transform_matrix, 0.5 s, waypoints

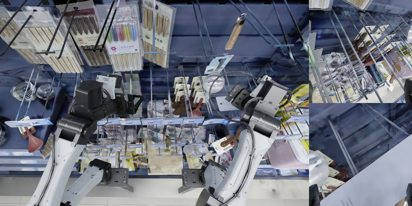R 253 -338 1132, 75 -22 -63, -45 -86 -24, 94. L 240 94 1148, 66 -57 -49, -37 -82 44, 98. Camera -102 -6 1707, 49 1 -87, 1 -100 -1
right matrix: 0.486 -0.452 0.748 0.253 -0.463 -0.859 -0.218 -0.338 0.741 -0.240 -0.627 1.132; gripper: 0.094
left matrix: 0.651 -0.372 0.662 0.240 0.110 -0.816 -0.567 0.094 0.751 0.442 -0.490 1.148; gripper: 0.098

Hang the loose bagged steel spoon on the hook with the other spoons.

right matrix: 0.152 -0.849 0.506 0.242 -0.846 -0.376 -0.379 -0.399 0.512 -0.370 -0.775 1.131; gripper: 0.093
left matrix: 0.747 -0.627 0.221 0.188 0.083 -0.241 -0.967 0.034 0.660 0.741 -0.128 1.209
